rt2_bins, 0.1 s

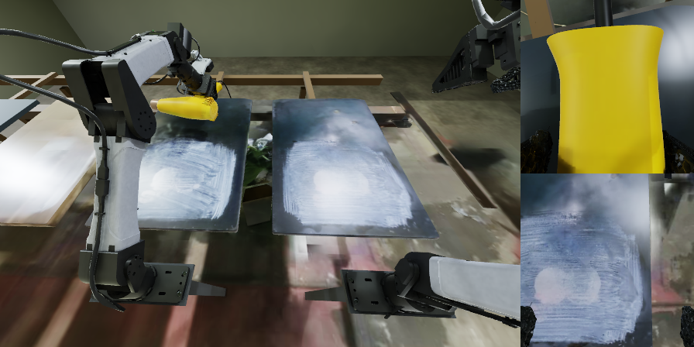R 277 -328 302, 50 -1 -86, -1 -100 0, 94. L 618 239 86, 53 -16 -84, -28 -96 1, 69. Camera -19 4 453, 58 3 -81, 3 -100 -2

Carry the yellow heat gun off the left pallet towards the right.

0 130 129 127 128 128 130 0 124 123 126 129 129 122 148
